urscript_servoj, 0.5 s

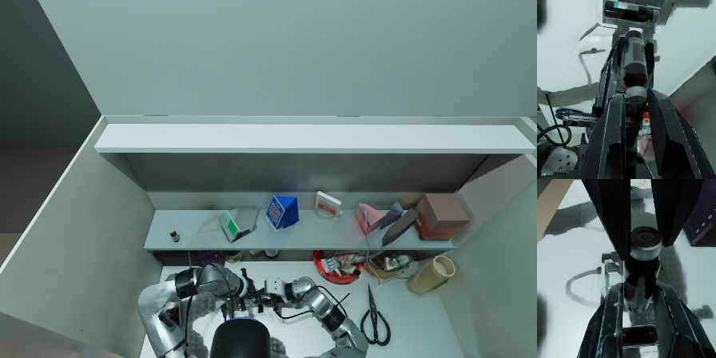R joints -33 -48 26 -20 37 28 56, 230 -9 82, -4 91 -41, 100 3 -2, 17. L joints -118 55 -80 -16 62 -67 -2, 230 -6 134, 13 -45 -88, 96 28 0, 13. Camera -44 -37 990, 65 -1 -76, -1 -100 1
servoj([-0.5814, -0.8341, 0.4576, -0.3495, 0.6539, 0.4880, 0.9828]) # right
rq_move(201) # right
servoj([-2.0587, 0.9518, -1.3909, -0.2760, 1.0890, -1.1636, -0.0420]) # left
rq_move(215) # left

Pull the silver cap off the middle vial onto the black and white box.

servoj([-0.5842, -0.8374, 0.4604, -0.3497, 0.6616, 0.4852, 0.9791]) # right
rq_move(247) # right
servoj([-2.1209, 0.9506, -1.3755, -0.2245, 1.0731, -1.2191, 0.0047]) # left
rq_move(255) # left
